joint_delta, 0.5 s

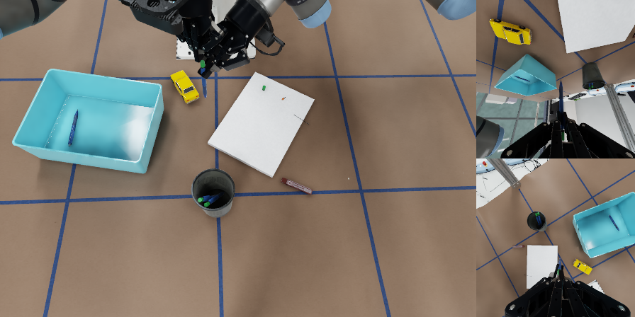R joints 34 -35 114 -124 110 98, 397 -39 316, 5 5 -100, -53 -85 -7, 0. L joints -15 -119 -108 -140 -70 153, 393 -30 260, 57 -65 -50, 75 66 0, 10. Camera 847 -9 802, -41 7 -91, 6 100 5

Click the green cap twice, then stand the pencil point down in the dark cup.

R506531464463518517500 L500499500501500499490
